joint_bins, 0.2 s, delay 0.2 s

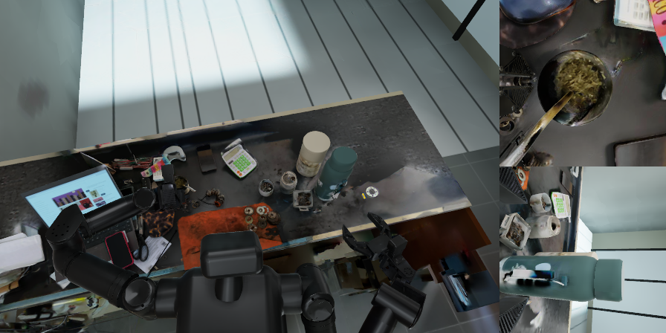R joints 41 -11 -73 -139 -42 33 64, 270 -434 226, 89 39 -24, 41 -91 0, 103. L joints 90 114 75 -118 142 18 62, 435 230 19, 31 -2 -95, 15 -99 7, 11. Camera -93 -48 1276, 48 -2 -87, -3 -100 0

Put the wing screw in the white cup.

128 128 128 128 128 128 128 255 125 125 130 123 132 129 133 5
